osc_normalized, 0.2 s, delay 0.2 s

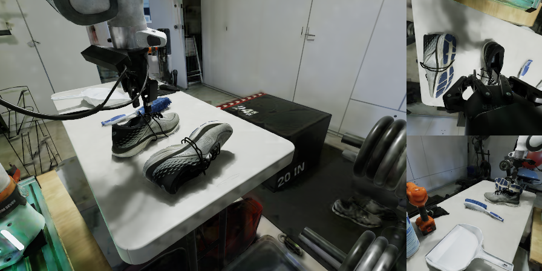R 394 -53 161, 2 8 -100, -15 99 8, 51. Camera 134 -600 403, 58 63 -51, 73 -69 -3

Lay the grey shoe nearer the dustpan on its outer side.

[0.005, 0.034, 0.004, -0.028, 0.005, -0.014, -0.16]
